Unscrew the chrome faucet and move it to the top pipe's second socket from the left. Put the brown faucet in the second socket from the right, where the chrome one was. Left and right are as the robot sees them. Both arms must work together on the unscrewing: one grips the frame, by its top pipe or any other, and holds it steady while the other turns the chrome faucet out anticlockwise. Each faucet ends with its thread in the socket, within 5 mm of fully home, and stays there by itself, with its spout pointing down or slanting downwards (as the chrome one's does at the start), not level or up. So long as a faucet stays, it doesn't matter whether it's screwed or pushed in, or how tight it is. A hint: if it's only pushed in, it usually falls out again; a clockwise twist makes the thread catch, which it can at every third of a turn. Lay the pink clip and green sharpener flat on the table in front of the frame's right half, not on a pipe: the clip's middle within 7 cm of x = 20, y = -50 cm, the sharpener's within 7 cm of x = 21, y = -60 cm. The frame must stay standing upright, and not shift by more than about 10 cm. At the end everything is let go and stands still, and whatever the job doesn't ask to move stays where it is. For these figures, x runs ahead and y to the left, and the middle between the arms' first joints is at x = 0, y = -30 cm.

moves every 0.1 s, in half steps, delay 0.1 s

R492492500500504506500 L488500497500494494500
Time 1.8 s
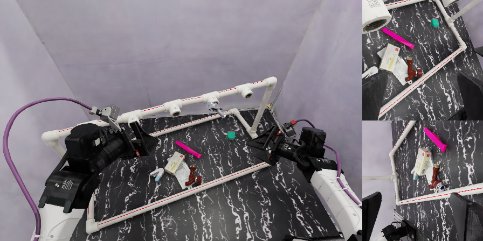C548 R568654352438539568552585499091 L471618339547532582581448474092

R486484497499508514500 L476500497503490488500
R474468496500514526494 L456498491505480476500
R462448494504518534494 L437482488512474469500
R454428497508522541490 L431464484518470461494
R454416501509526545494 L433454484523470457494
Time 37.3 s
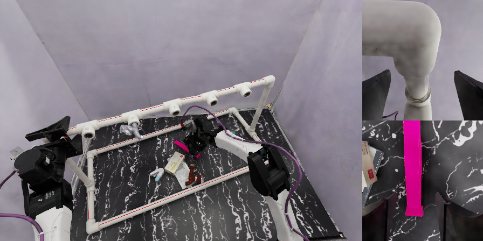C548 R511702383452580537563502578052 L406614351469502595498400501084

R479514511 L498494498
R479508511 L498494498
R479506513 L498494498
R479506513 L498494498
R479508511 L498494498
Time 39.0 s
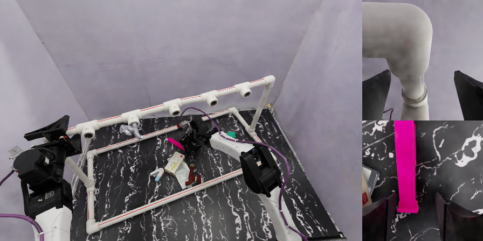C548 R506707386450578538562501578052 L406613351469500595500400500084

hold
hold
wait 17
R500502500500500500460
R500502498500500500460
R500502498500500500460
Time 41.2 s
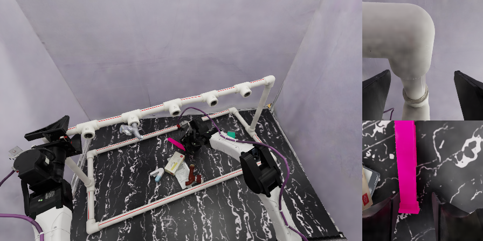C548 R506707386450578538562501578023 L406613351469500595500400500084

R500502498500500500478
R500502498500500500478
R500502498500500500478
R500486498
R500468496
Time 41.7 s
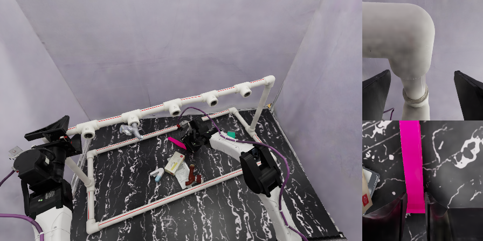C548 R506707387450578539562501578023 L406613351469500595500400500084

R509446481498508498490
R518424463496516498490
R521412457496518498490
R528402440496524498490
R530400432500528500490
R537410422498534498490
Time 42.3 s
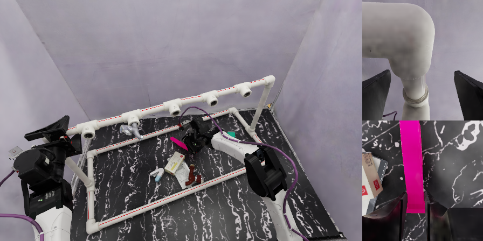C548 R509700380456580541570502571023 L406613351469500595500400500084

R541418416496536498490
R541420422498538498490
R545426421496540498490
R549428419496542496490
R549430419496542496490
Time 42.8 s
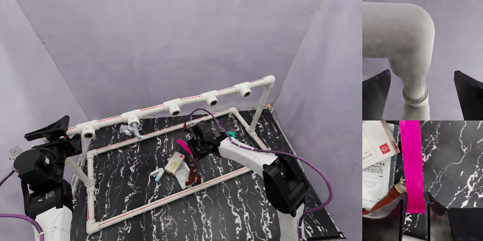C548 R514691366466582546582502558023 L406613351469500595500400500084

R553434417496542496490
R559444415496542496490
R567452414496542496490
R571458412498542494490
R575472412500540494490
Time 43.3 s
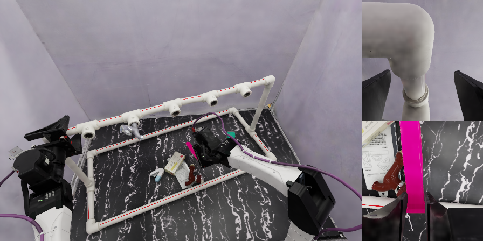C548 R521683352477584550592502539023 L406613351469500595500400500084

R579482417502538496490
R583492419502538496490
R563490446504528496490
R561496452506526496490 L505500488
R565506452508524496490 L507500478
